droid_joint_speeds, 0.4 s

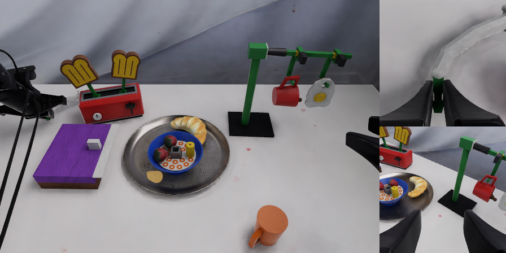R joints -25 53 -24 81 57 -111, 265 -249 247, 82 47 -32, 53 -84 10, 41. L joints 10 137 -105 -13 33 12, 573 398 34, 52 1 -85, 14 -99 8, 9. Camera 17 -5 497, 73 0 -68, -1 -100 -1

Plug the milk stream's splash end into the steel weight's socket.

[0.00, 0.00, 0.00, 0.00, 0.00, 0.00, 0.57, 0.10, -0.23, -0.19, 0.01, 0.35, 0.10, 1.00]
